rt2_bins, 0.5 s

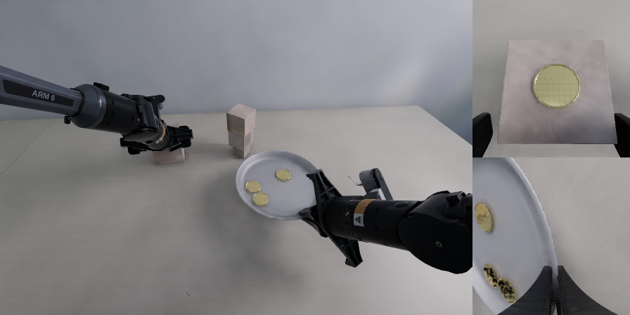R 245 -151 67, 55 34 -76, -66 -38 -65, 3. L 465 182 68, 62 13 -77, 19 -98 -1, 96. Camera 16 -16 443, 72 1 -69, -1 -100 -2

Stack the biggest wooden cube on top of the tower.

0 128 128 128 128 128 128 255 141 131 114 128 128 128 9
